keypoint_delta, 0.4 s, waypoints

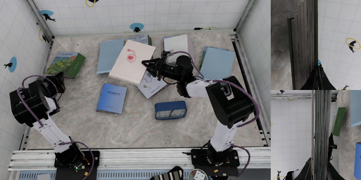R 2 745 550, -91 3 41, 2 100 -3, 15. L -433 859 586, 13 22 97, -8 -97 23, 2. Camera 943, -5 87 49, 100 5 0

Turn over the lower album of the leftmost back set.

R500500500500515500500485500 L500473500506484500494475507
